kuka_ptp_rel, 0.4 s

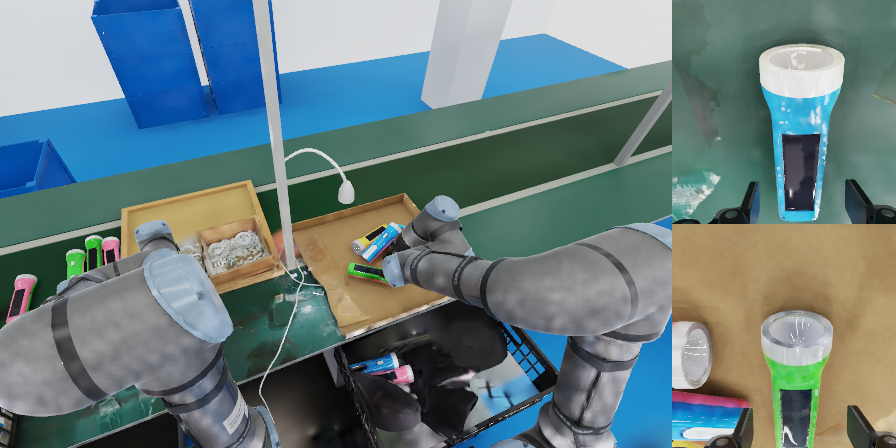R joints -71 -110 -115 -31 108 129, 570 -168 79, 14 37 -92, -95 32 -1, 66. L joints -61 -98 -120 -75 94 8, 371 380 68, -37 -13 -92, 34 -94 0, 60. Camera -98 24 962, 70 -4 -72, -4 -100 1

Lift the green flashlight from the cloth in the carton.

R: PTP_REL {A1 -0.13, A2 -0.10, A3 0.18, A4 -0.26, A5 0.18, A6 -0.22}
R: GRIP(65.7)
